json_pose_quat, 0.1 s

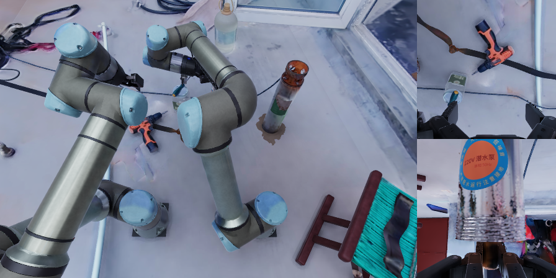R 518 -66 345, -8 -97 -23, 100 -8 0, 21. L 373 287 408, 45 1 -89, 1 100 1, 87. Camera -186 2 964, 53 -2 -85, 0 -100 2
{"right": {"position": [0.518, -0.066, 0.345], "rotation": [0.422, 0.576, 0.531, -0.456], "gripper": 0.021}, "left": {"position": [0.373, 0.287, 0.408], "rotation": [0.233, 0.005, 0.972, 0.004], "gripper": 0.087}}

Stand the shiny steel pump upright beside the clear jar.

{"right": {"rotation": [0.421, 0.577, 0.531, -0.456], "gripper": 0.005}}
